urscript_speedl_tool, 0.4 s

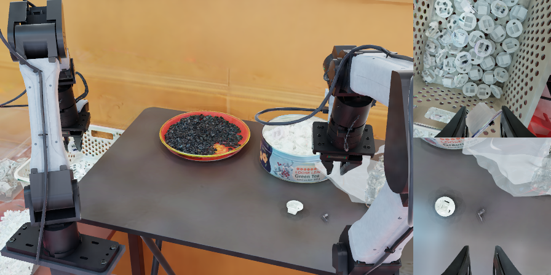R 237 514 754, 4 94 33, 99 0 -12, 21. L -344 672 1084, -1 98 19, 100 1 -2, 29. Camera 648, 0 51 86, 100 0 0

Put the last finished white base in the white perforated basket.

speedl(in_tool([0.000, 0.000, 0.000, 0.00, 0.00, 0.00]), a=5) # right
rq_move(197) # right
speedl(in_tool([-0.012, -0.018, 0.134, -0.01, 0.04, 0.02]), a=5) # left
rq_move(250) # left
